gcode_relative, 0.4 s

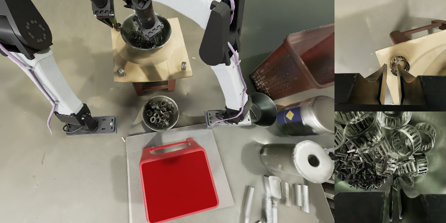R 350 11 294, 37 -8 -93, 45 -86 25, 7. L 450 200 294, 39 -16 -91, -13 -99 12, 18. Camera -94 7 740, 25 -6 -97, -7 -100 4

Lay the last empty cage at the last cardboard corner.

T1 G91 G1 X-0.5 Y-0.1 Z-0.4 A-0.1 B0.2 C0.1 S0.0
T2 G91 G1 X0.5 Y-0.1 Z0.2 A0.0 B-0.1 C0.0 S18.0
